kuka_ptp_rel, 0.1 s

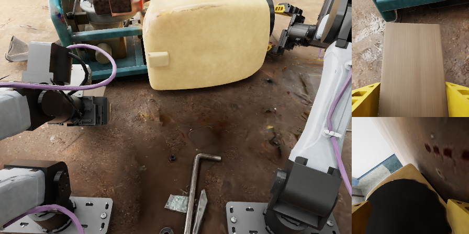R joints -22 141 96 11 -61 91, 582 -292 78, 71 65 -27, -51 21 -83, 93. L joints -2 46 16 -22 -3 -4, 228 208 58, 62 2 -78, 4 -100 0, 71. Camera -155 -19 498, 65 2 -76, 3 -100 0

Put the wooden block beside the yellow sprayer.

R: PTP_REL {A1 0.02, A2 -0.04, A3 -0.22, A4 0.37, A5 0.00, A6 0.26}
R: GRIP(93.0)
L: GRIP(52.3)
